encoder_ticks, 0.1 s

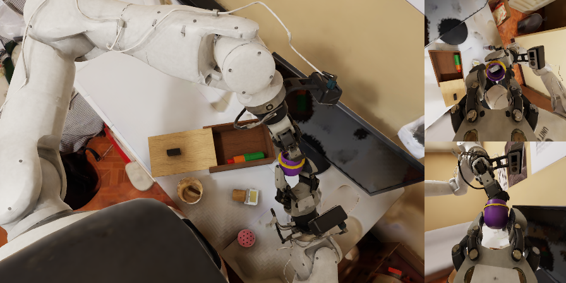R joints -52 -56 35 -88 -41 -39 -33, 421 14 352, 24 81 53, 97 -17 -17, 54. L joints -13 -45 -8 -102 -38 32 -56, 434 33 390, 16 -60 -79, -35 -78 53, 39. Camera 200 -2 1041, 17 22 -96, 79 -61 0
1452,1413,2445,1043,1582,1603,1674,54,1900,1531,1960,893,1614,2408,1406,39

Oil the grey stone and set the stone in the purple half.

1452,1413,2445,1043,1582,1603,1674,13,1896,1535,1957,895,1613,2407,1397,40
